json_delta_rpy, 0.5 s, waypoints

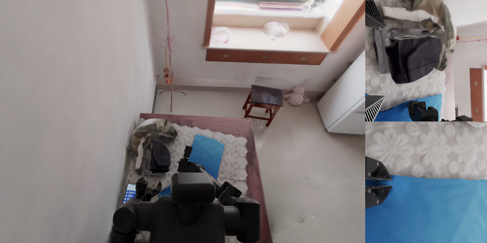R 457 5 51, 40 -11 -91, -26 -97 0, 9. L 276 223 206, 82 -14 -56, -16 -99 1, 103. Camera -114 24 1466, 56 2 -83, 6 -100 1

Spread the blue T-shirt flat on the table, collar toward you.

{"right": {"position": {"x": -5.4, "y": 34.1, "z": 14.2}, "rotation": {"roll": -0.6, "pitch": -0.5, "yaw": 6.2}, "grip": 0.00}}
